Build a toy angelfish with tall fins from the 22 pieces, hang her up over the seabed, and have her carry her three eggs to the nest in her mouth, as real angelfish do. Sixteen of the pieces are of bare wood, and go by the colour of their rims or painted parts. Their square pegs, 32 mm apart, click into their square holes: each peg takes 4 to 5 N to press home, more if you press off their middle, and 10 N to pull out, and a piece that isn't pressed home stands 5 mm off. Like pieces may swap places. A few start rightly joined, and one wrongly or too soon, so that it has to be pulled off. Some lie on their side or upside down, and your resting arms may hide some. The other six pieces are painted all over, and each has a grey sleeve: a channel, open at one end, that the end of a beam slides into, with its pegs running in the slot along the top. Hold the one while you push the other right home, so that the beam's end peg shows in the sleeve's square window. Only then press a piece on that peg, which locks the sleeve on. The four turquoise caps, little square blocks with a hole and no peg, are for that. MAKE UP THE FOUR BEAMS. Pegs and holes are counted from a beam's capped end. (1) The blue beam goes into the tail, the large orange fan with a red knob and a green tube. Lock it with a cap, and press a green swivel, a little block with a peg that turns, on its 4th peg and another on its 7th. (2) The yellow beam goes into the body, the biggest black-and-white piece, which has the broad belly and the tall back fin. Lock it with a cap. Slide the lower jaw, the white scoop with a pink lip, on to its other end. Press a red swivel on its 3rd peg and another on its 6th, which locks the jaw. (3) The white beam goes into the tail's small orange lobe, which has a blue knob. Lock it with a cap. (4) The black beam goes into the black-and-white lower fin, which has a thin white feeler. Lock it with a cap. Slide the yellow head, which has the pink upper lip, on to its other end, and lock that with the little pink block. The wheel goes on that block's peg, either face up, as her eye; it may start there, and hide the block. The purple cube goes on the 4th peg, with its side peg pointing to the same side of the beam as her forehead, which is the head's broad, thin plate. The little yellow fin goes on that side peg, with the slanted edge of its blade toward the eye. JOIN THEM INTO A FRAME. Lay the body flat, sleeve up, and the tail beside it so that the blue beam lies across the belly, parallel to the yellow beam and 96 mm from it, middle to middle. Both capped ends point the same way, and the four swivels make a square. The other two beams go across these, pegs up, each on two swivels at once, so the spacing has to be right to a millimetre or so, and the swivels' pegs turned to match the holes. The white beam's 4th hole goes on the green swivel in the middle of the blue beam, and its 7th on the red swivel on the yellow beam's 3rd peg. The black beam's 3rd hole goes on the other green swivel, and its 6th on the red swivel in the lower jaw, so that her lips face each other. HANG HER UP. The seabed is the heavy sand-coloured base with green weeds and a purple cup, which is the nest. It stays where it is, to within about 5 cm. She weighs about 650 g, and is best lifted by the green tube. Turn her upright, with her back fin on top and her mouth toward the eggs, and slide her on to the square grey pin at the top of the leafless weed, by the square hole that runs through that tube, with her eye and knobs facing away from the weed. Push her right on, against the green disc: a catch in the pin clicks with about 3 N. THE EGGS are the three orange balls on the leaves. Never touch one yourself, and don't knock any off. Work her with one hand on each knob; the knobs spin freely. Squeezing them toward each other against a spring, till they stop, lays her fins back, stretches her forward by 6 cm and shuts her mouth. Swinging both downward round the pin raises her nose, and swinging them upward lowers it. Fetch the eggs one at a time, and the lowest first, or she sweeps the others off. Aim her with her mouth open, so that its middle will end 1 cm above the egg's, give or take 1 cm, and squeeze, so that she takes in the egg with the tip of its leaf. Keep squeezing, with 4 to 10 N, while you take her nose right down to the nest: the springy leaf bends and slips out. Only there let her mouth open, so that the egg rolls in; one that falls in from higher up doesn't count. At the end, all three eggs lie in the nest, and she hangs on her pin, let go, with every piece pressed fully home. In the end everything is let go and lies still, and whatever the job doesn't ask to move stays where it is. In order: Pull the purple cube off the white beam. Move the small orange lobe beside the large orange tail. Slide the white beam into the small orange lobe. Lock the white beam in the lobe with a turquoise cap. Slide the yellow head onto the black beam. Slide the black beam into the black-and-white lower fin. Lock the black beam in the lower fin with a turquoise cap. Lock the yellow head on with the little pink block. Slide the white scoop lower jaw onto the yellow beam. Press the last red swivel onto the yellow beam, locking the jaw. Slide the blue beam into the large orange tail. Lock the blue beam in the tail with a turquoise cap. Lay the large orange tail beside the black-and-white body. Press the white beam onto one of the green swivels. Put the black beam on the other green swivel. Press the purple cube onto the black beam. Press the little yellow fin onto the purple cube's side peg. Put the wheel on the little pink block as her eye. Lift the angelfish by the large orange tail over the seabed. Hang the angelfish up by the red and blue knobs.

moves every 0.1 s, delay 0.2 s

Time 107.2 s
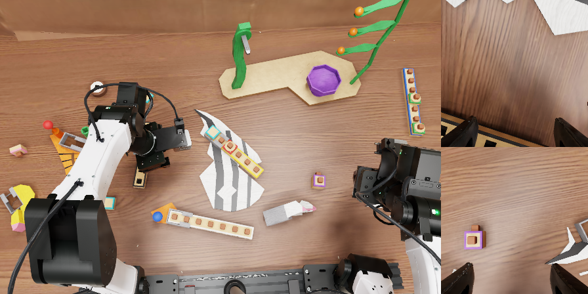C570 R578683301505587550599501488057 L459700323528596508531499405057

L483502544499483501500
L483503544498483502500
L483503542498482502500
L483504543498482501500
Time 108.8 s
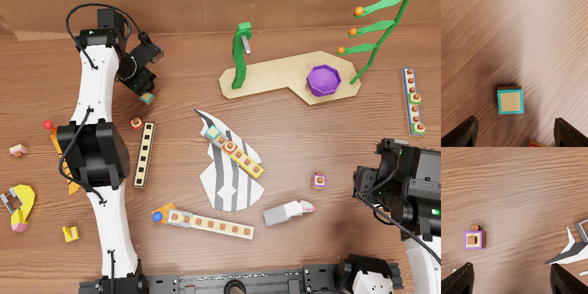C570 R578683301505587550599501488057 L442703375518596523580500440057

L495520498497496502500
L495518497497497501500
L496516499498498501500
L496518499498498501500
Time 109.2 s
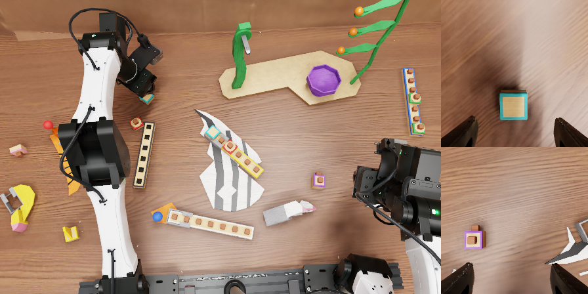C570 R578683301505587550599501488057 L442706375517596523581499442057

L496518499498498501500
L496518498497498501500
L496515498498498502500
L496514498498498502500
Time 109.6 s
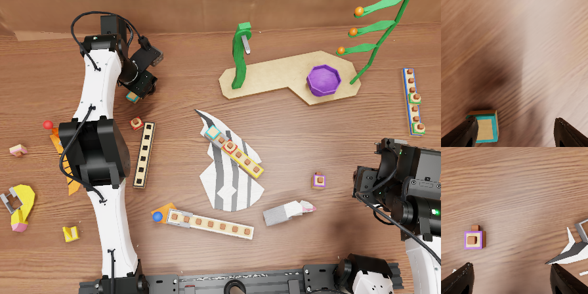C570 R578683301505587550599501488057 L442708375517596523581499442057

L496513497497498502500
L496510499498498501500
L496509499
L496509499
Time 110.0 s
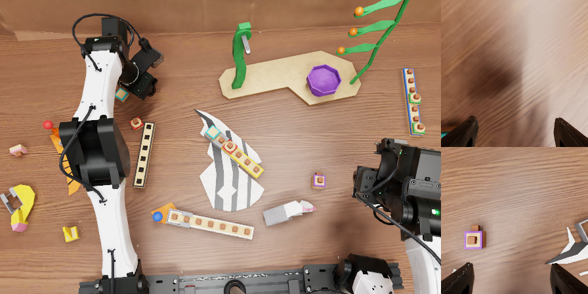C570 R578683301505587550599501488057 L442709375517596523582499442057

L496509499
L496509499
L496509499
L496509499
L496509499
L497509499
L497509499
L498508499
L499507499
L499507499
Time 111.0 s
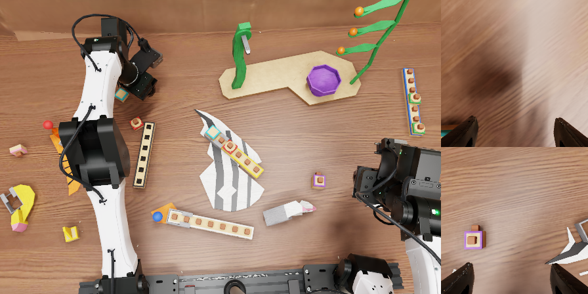C570 R578683301505587550599501488057 L441710375517596523582499443057

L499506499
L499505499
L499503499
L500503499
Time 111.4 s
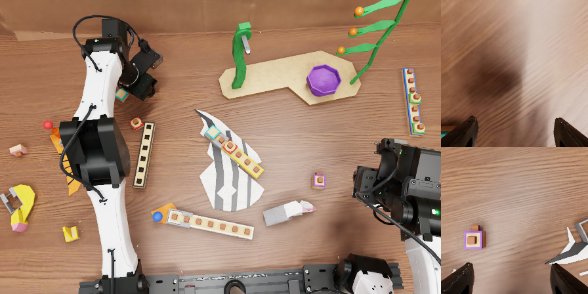C570 R578683301505587550599501488057 L441711375516596522582499443057

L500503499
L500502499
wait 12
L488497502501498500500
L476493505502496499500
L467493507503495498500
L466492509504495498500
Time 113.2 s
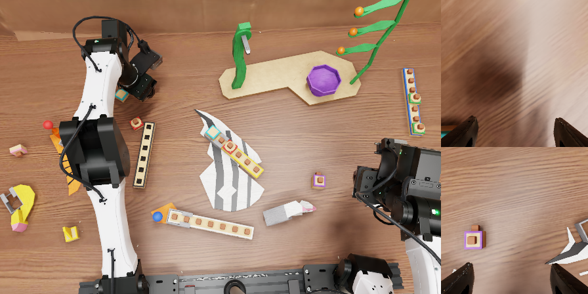C570 R578683301505587550599501488057 L436712375515596522584499446057

L475490509504497498500
L485489509504499497500
L493489508504501497500
L496492507504501497500
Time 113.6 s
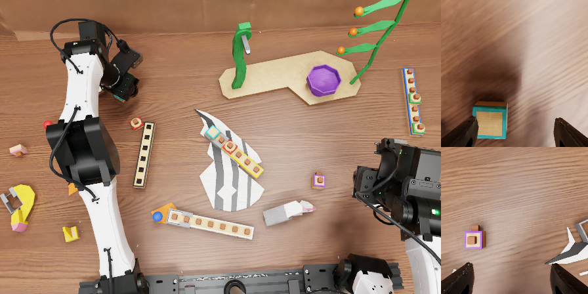C570 R578683301505587550599501488057 L426712376514596525588500452057

L496495506504501497500
L496497505503501497500
L496499505503501498500
L496500505503501498500
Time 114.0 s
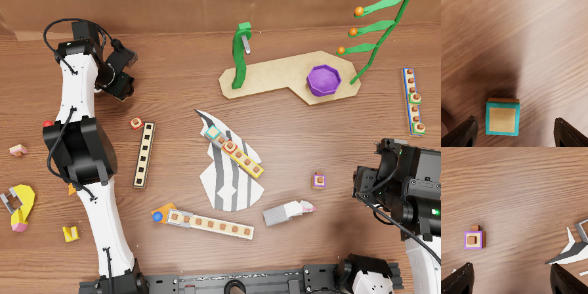C570 R578683301505587550599501488057 L424712376514595526589499454057

L497500505504501498500
L498500503503501498500
L501499501501502497500
L502494503502502498500
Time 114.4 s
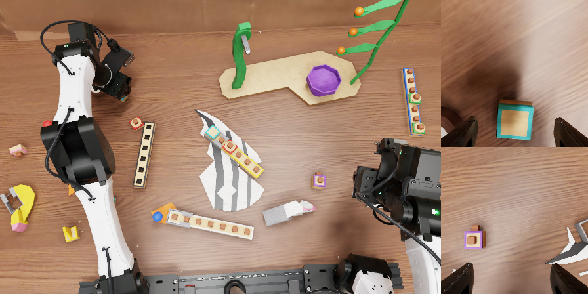C570 R578683301505587550599501488057 L422715377514595527589500455057

L503493504503502498500
L503492504503502498500
L503492503503502498500
L503492503502502498500
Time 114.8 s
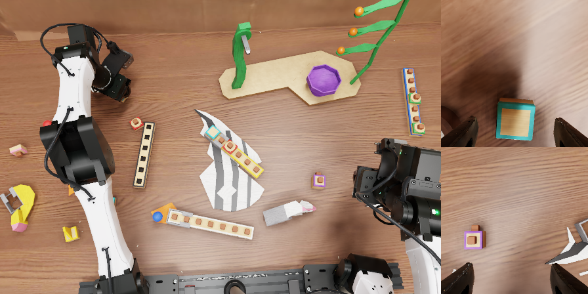C570 R578683301505587550599501488057 L421715377514595527589500455057

L503492503502502498500
L503491503503502498500
L503491503503502498500
L503492503502502498500
L503491503502502498500
L503490504503502498500
L503490504503502498500
L503491504503502498500
L503491504503502498500
L503491503503502498500
L503491503503502498500
L503491503502502498500
L503490503503502498500
L502490504503502498500
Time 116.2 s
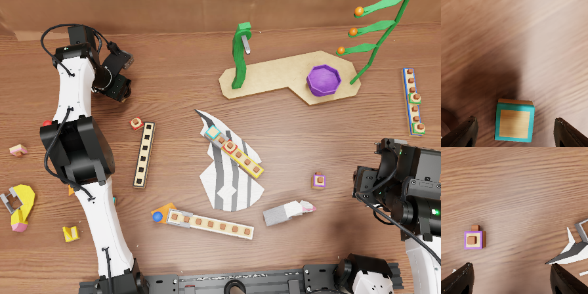C570 R578683301505587550599501488057 L422715377515595527589499455057

L503490504503502498500
L503490504503502498500
L502490504503502499500
L502490504503502499500
L503490504503502499500
L502490504503502499500
L502490504503502499500
L502496504503504498500
L502500504504506498500
L501504504504507498500
L502504501502506497500
L503500501502505497500
L504501502502504498500
L504503503502503498500
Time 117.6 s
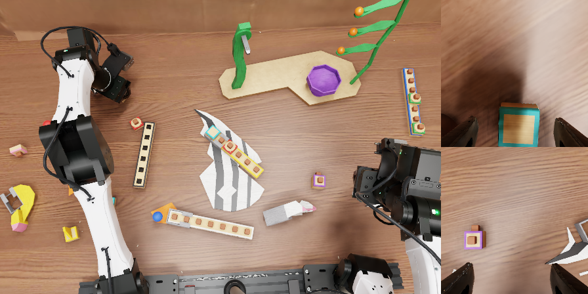C570 R578683301505587550599501488057 L421717377516595528587500451057

L504505502501503498500
L504504501501502498500
L504505501501502498500
L504504501501502498500
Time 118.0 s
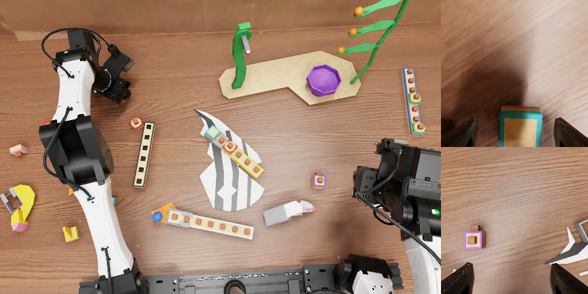C570 R578683301505587550599501488057 L421719377516594529587500451057

L504501502502502498500
L504501502502502498500
L504499501501502498500
L504496502501503498500
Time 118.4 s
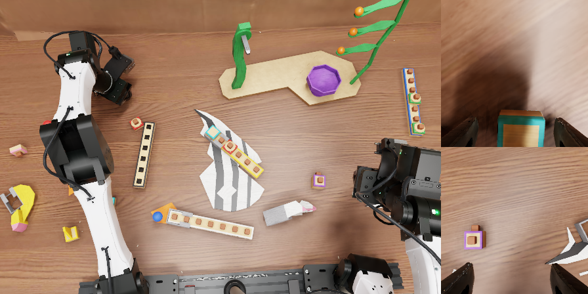C570 R578683301505587550599501488057 L421721377516594529587500451057

L504496502502502498500
L504495503502502498500
L504495502502502498500
L504494502502502498500
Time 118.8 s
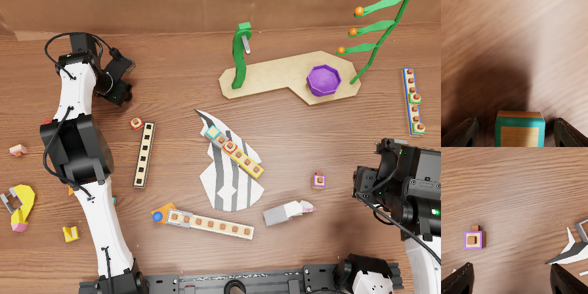C570 R578683301505587550599501488057 L421722377516594528587500451057

L504494502502502498500
L504494502502502498500
L504494502502502498500
L504494502502502498500
L503495502502502498500
L503495502
L502495502
L502495502
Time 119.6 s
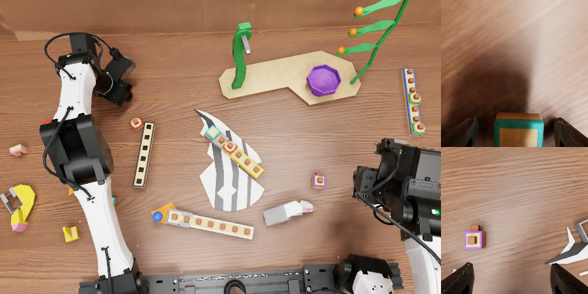C570 R578683301505587550599501488057 L422722377518594529587499450057

L502494502
L502493502
L501493502
L501493502
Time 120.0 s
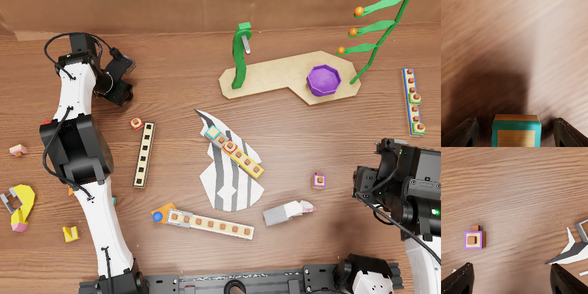C570 R578683301505587550599501488057 L422722377519594529587498450057

L501493502
L501493502
L501493502
L501493502
L501493502
L501493502
L501493502
L501493502
L501493502
L501494502
L501493502
L501494502501501501460
L501493502501501501460
L501493503501501501464
L500493504502501501471
L500493504502501501471
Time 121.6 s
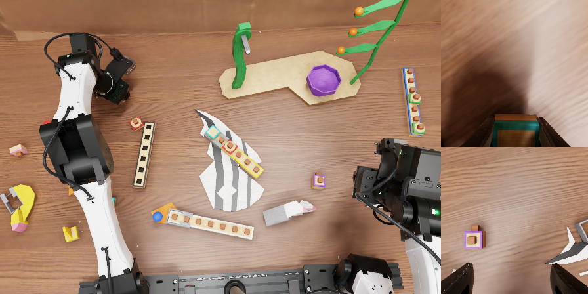C570 R578683301505587550599501488057 L422722377519594528586498449031

L500494504502501501471
L500494504
L500494504
L500494504
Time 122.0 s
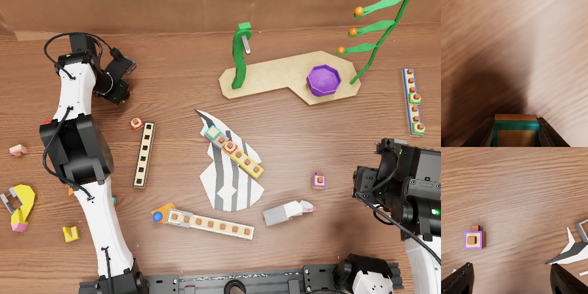C570 R578683301505587550599501488057 L422721377519594528586498449031

L500494504
L500494504
L500494504
L500494504
L500495504
L500496503
L500497502
hold
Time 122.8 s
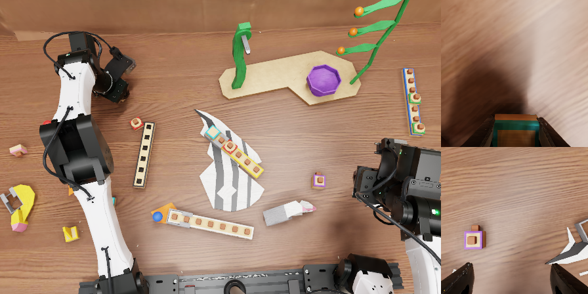C570 R578683301505587550599501488057 L422720378519594529586499449031

hold
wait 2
L500487501504500501490
L499474503507500501490
L499462504510501502490
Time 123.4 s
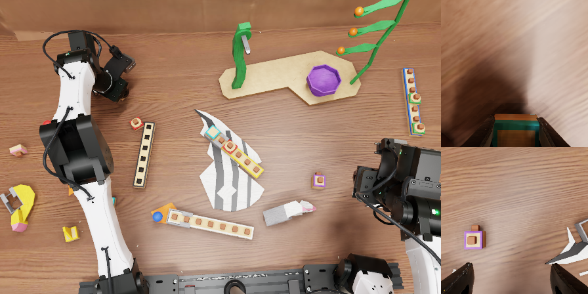C570 R578683301505587550599501488057 L422720378519593531586500449031

L499451506513501502490
L502441499512507502490
L505438490510512503490
L510449478506515502490
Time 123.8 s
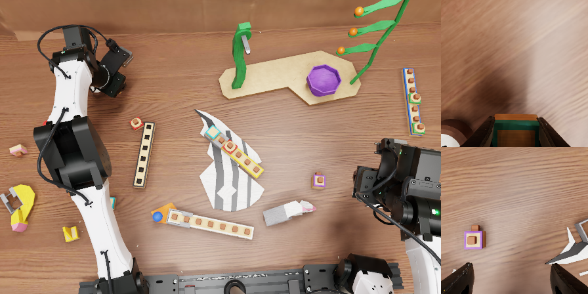C570 R578683301505587550599501488057 L422708380517590540585508447031

L513462469503516502490
L515475464500515501490
L517488461499515501490
L519496458499514501490
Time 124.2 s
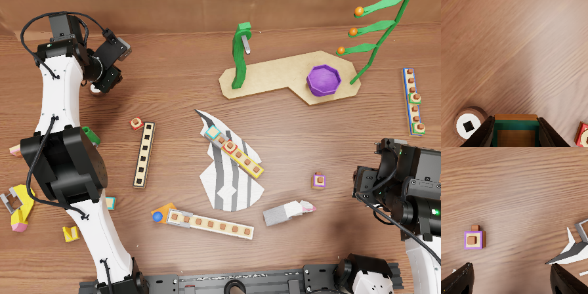C570 R578683301505587550599501488057 L425693373520589541576512436031

L521500457499515501490
L516498470501511501490
L516498471501511501490
L520501467501512500490
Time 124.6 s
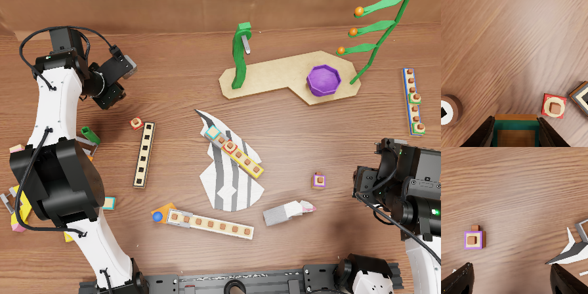C570 R578683301505587550599501488057 L430693360524590535567511427031

L524503460500514500490
L520501470501512500490
L519501470501512500490
L520503466501512500490
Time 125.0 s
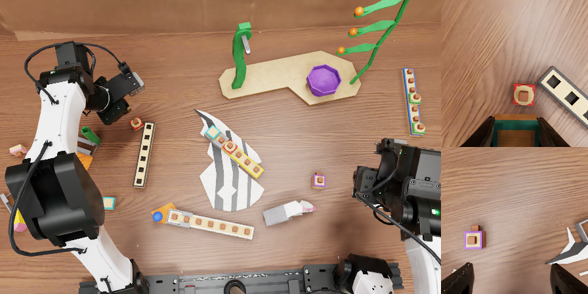C570 R578683301505587550599501488057 L436694348527591531557511419031

L523505459500513500490
L519503469501511500490
L519501469502512500490
L520502465501512500490
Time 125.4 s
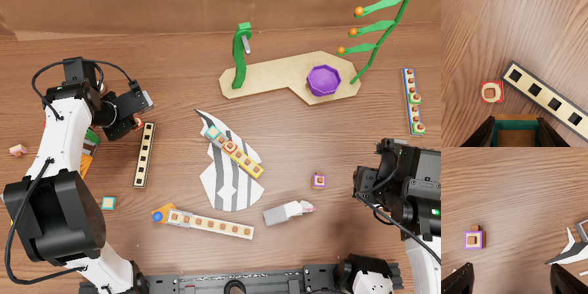C570 R578683301505587550599501488057 L441694338529591528548511413031

L523502458500514499490
L518501471501511499490
L518502469500511499490
L520505463499512499490
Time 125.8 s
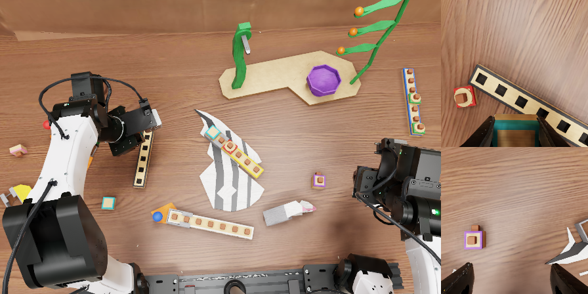C570 R578683301505587550599501488057 L446694329532591526538513408031

L523505455499514499490
L518503467500510499490
L518503467499510499490
L519505462498511499490
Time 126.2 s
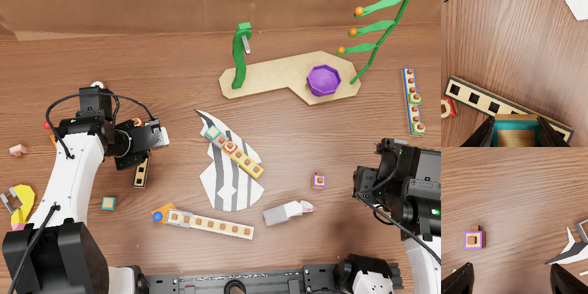C570 R578683301505587550599501488057 L452693319534591523527514405031

L522506455498513499490
L516505466499510499490
L516505466499510499490
L518507461498511499490
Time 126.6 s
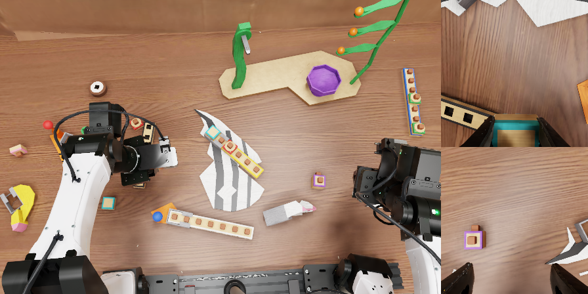C570 R578683301505587550599501488057 L457693309535592519516515402031

L522507454497513499490
L516506467498510498490
L515507467497510498490
L517509461497511498490
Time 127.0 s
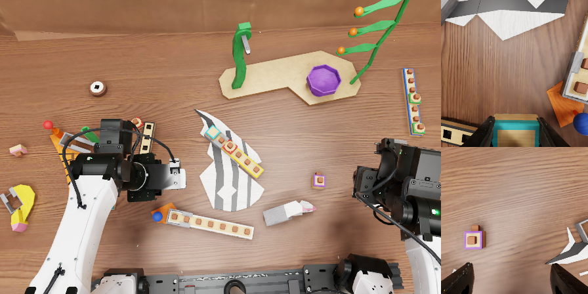C570 R578683301505587550599501488057 L463693299537591516504515401031

L520509455497512498490
L514507468497508498490
L510515474494508500490
L508522476491508502490
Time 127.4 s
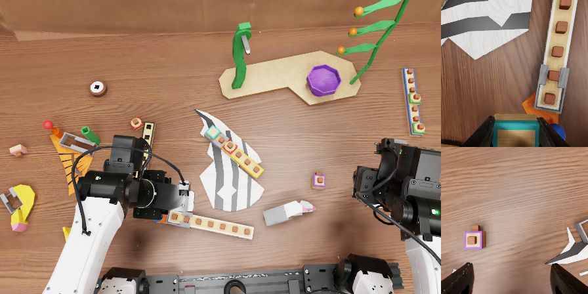C570 R578683301505587550599501488057 L468693289539591512493516402031

L507525474491509503490
L503526481490505504490
L499526487490503505490
L496524491491501505490
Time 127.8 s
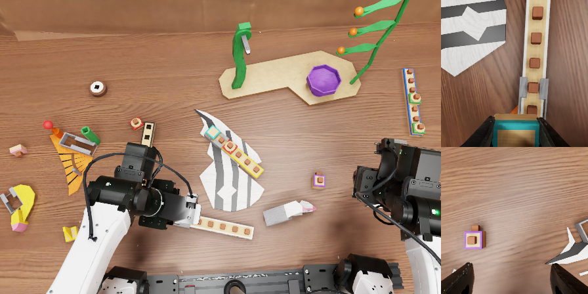C570 R578683301505587550599501488057 L471697284539592503484510402031

L496519493493500504490
L496517493495500503490
L496518493495500503490
L496519492495500503490
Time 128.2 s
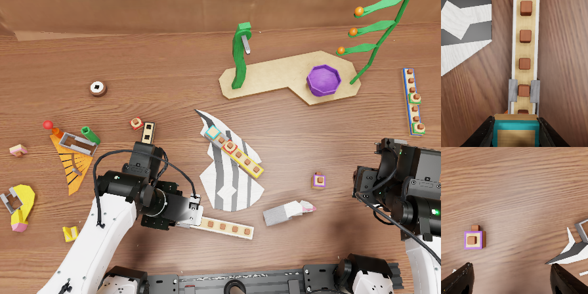C570 R578683301505587550599501488057 L471700283537593498483505401031

L496520492494500503490
L496518492495500503490
L496516492496500503490
L496513492496500502490
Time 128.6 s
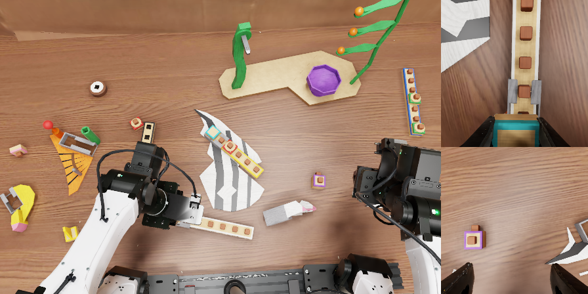C570 R578683301505587550599501488057 L471703284536593496484502401031

L496511492496500502490
L497511492496500502490
L497510492496500502490
L497510492496500502490
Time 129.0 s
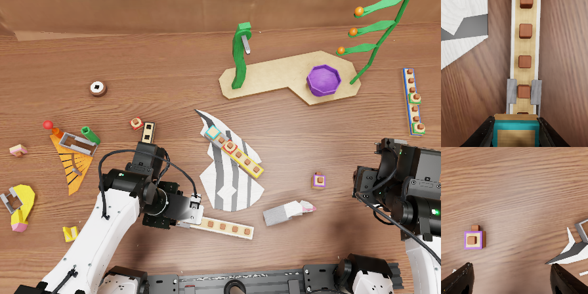C570 R578683301505587550599501488057 L470704284536593496483502401031

L497510492497500502490
L497510492497500502490
L497510492497500502490
L497510492497500502490
L497510492497500502490
L497508494497500502490
L499505496
L499503498
L500502499
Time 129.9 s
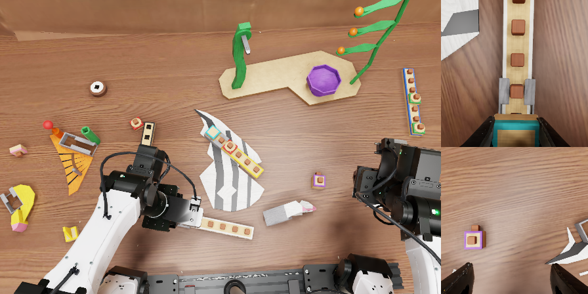C570 R578683301505587550599501488057 L470706282534594494483500401031

L500502499
L500502499
L500502499
L500502499
L500501499
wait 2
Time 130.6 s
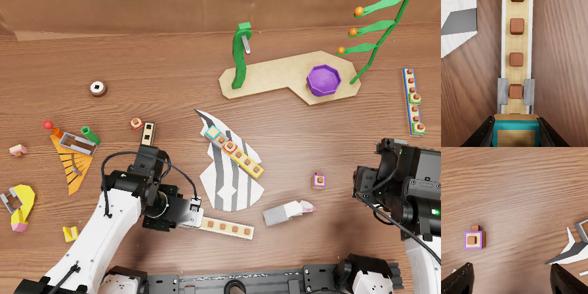C570 R578683301505587550599501488057 L470706282534594493483499401031

hold
L498505500
L496509500
L495511500500500501490
L496507500
L496506501
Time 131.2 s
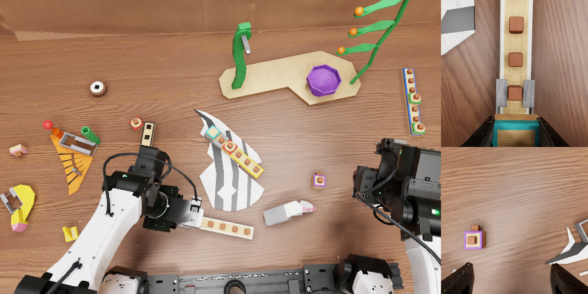C570 R578683301505587550599501488057 L470709281534594493483499402031

L495506502500500502490
L494508501
L494508502
L495506501
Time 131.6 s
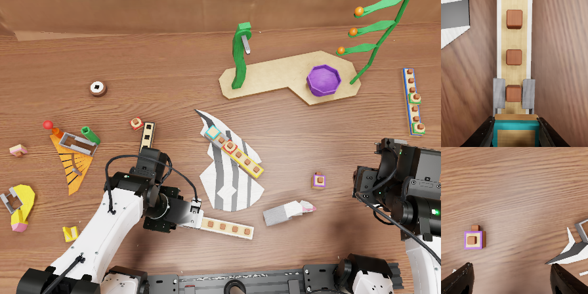C570 R578683301505587550599501488057 L469711282532594492482498402031

L495504501
L496502501
L497501502
L497500502
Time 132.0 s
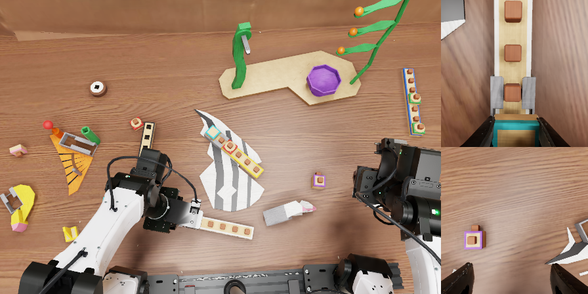C570 R578683301505587550599501488057 L468712281532595492482498402031

L497500502
L497500502
L497500502
L497500502
L498500501
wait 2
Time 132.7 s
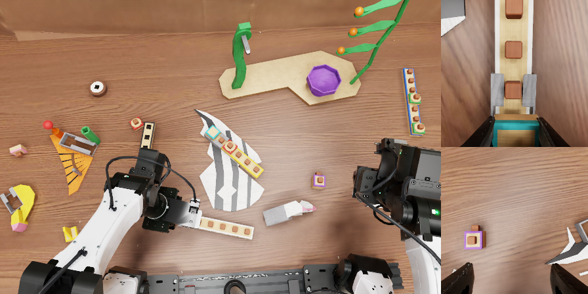C570 R578683301505587550599501488057 L468712282532595492482498402031

hold
L499501501
L499502502501499500490
hold
hold
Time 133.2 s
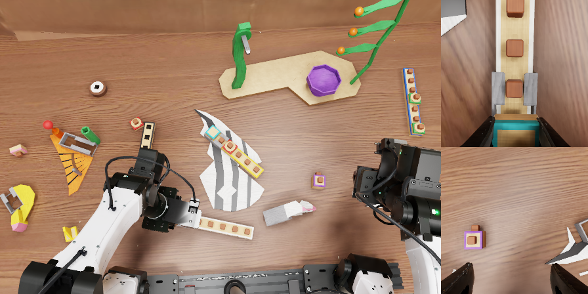C570 R578683301505587550599501488057 L468713282532595493483499402031

hold
hold
L500502500
L500505499
L500507498
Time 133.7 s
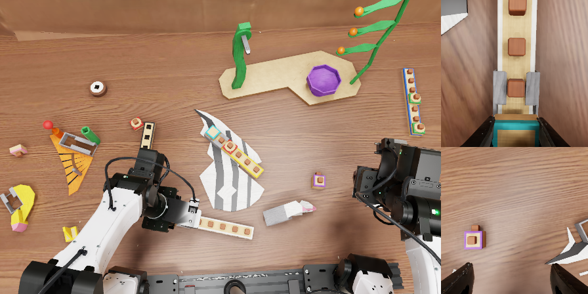C570 R578683301505587550599501488057 L468713282532595494483499402031

L499508498
L500505499
L500503499
hold
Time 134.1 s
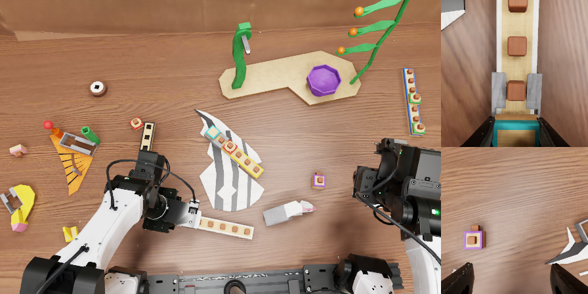C570 R578683301505587550599501488057 L467715282532595494483499401031

hold
hold
L497507497498500502490
L495512495498500503490
L495512494498500503490
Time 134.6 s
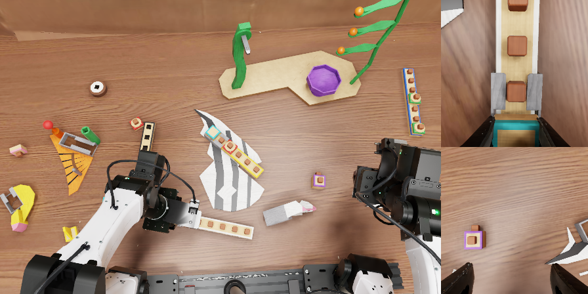C570 R578683301505587550599501488057 L467716282532595494483499401031

L492512492497500505490
L490514490496500506490
L491514490496500506490
L492513491497500505490
L492512493497500505490
L492512492497500505490
L494509494498500504490
L496506497499500502490
L498504498499500501490
L500503498499500500490
L499503498
L499504498
L499504498
L499504498
L499504498
L499504498
L499504498
L499504498
L499504498
L499504498
L499504498
L499504498
L499504498
L499504498499500501528
L499504498499500501528
L498504498499500501523
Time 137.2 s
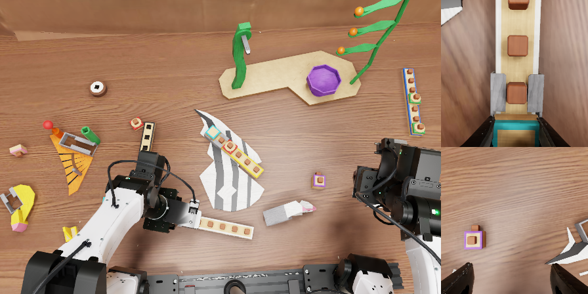C570 R578683301505587550599501488057 L468716282532595494483499401035

L499501498
hold
hold
hold
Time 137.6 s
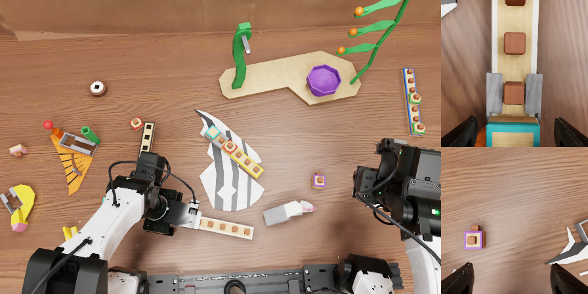C570 R578683301505587550599501488057 L467717282531595493483498401058

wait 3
L501496501500500498500
L502492502500500496500
L503492504501500496500
L505492504501501496500
L505492505502501496500
L505492505502501496500
L505492506502501497500
